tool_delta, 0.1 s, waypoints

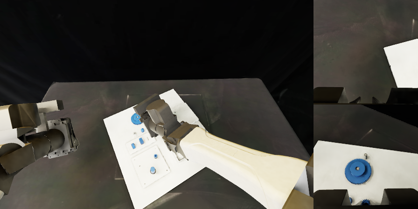R -34 524 241, -48 65 59, 78 0 63, 12. L -284 441 137, -13 82 56, 98 0 22, 21. Camera 553, -1 83 56, 100 1 0

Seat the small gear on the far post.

R515500482500498500488 L500500500500500501501
